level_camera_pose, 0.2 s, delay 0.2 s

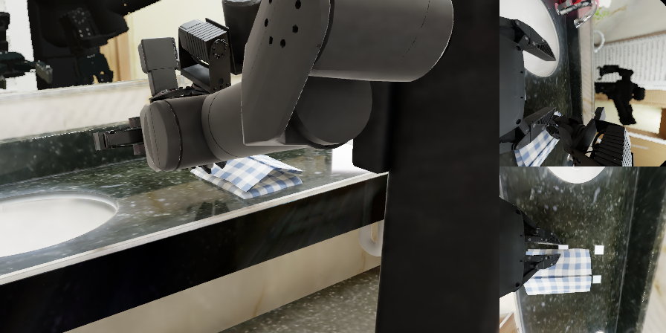R -67 334 1023, 2 96 27, 79 -18 58, 25. L -184 242 886, -43 27 86, 89 -2 45, 108. Camera 380, 0 32 95, 100 0 0
R483583506502596527579482558025 L454561472457527586589498545108

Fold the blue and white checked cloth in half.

R483582506502596527579482558033
